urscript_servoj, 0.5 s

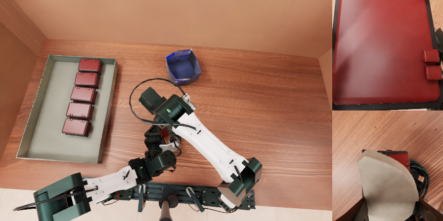R joints 50 108 106 -82 14 95, 278 3 198, 24 -10 -97, -71 -69 -11, 45. L joints -62 78 24 12 -53 38, 254 59 111, 92 -1 -40, -39 -27 -88, 72. Camera 74 20 893, 33 1 -94, 7 -100 1
servoj([0.8708, 1.8859, 1.8513, -1.4387, 0.2479, 1.6515]) # right
rq_move(130) # right
servoj([-1.0898, 1.3629, 0.4135, 0.2149, -0.9316, 0.6643]) # left
rq_move(54) # left

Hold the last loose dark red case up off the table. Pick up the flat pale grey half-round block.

servoj([0.8992, 1.8950, 1.8137, -1.4033, 0.2372, 1.6440]) # right
rq_move(255) # right
servoj([-1.0898, 1.3629, 0.4132, 0.2177, -0.9321, 0.7000]) # left
rq_move(168) # left
